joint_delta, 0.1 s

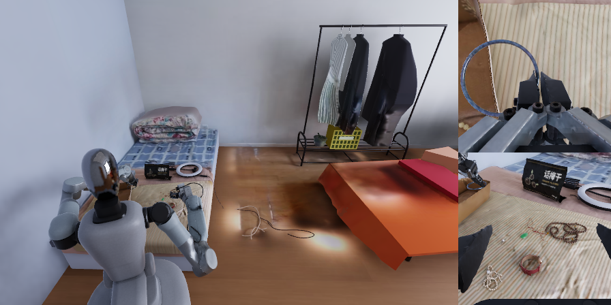R joints -96 62 72 136 40 -34 -23, 418 -326 252, 93 26 -26, 27 -96 0, 92. L joints -33 -82 77 -53 -134 35 -39, 751 -24 118, 51 -12 -85, -22 -98 0, 4. Camera -924 -256 1275, 82 -29 -49, -33 -94 0

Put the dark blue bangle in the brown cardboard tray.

L502511507527514508522496
